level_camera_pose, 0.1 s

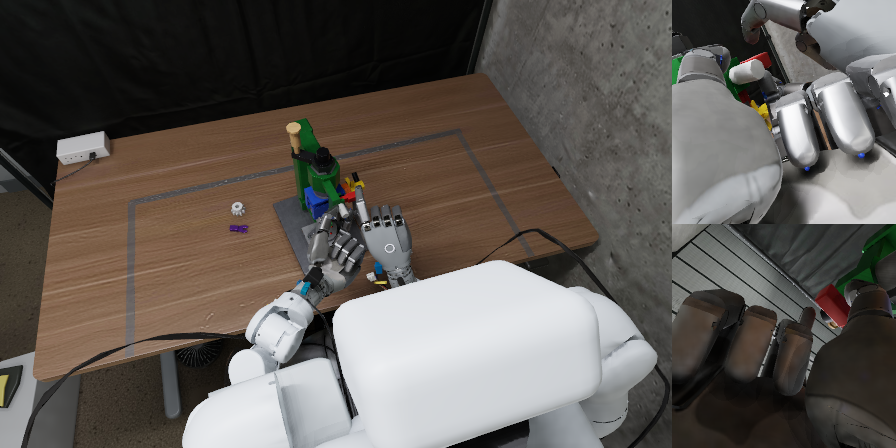R 47 714 528, -23 -7 97, -9 99 5, 35, tips -64 -140 233, -60 -185 234, -30 -144 134, -9 -147 131, 10 -154 122. L 14 712 488, 36 -61 70, 65 71 28, 30, tips -62 148 224, -60 187 225, -30 153 127, -9 155 124, 10 161 115. Camera 993, 0 84 54, 100 0 0
R512679382477493597491599505035t500500500i500500500m500500500r500500500l500500500 L503678372536439570565571528030t500500500i500500500m500500500r500500500l500500500

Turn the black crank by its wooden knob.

R521677382474499596492600498037 L506678366536439570565570528032i500499500
